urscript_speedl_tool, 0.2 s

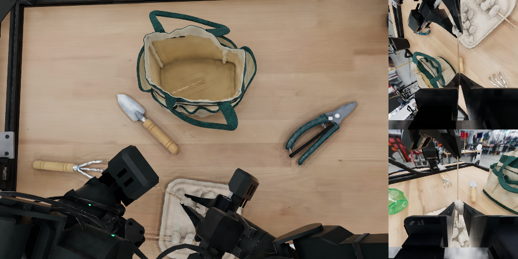R -58 620 -52, -79 41 45, 49 0 87, 11. L -140 551 -7, 37 85 38, -71 52 -48, 1. Camera 706, -8 99 12, 100 8 0

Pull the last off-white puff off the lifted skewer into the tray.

speedl(in_tool([-0.033, 0.000, -0.020, 0.00, 0.00, 0.00]), a=5) # right
rq_move(239) # right
speedl(in_tool([0.000, 0.000, 0.000, 0.00, 0.00, 0.00]), a=5) # left
rq_move(255) # left
